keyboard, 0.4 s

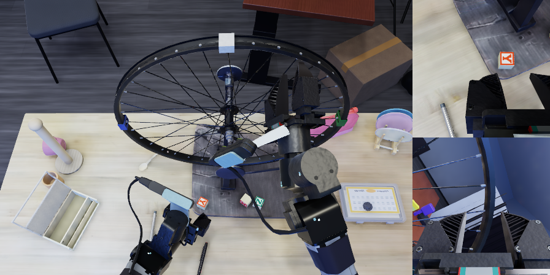R 143 502 407, -1 -28 96, 34 -91 -26, 56. L -62 1013 301, 35 63 69, 89 0 -45, 55. Camera 1117, -2 88 48, 100 3 0

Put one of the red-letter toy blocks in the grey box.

R> d1 x1 L> x1
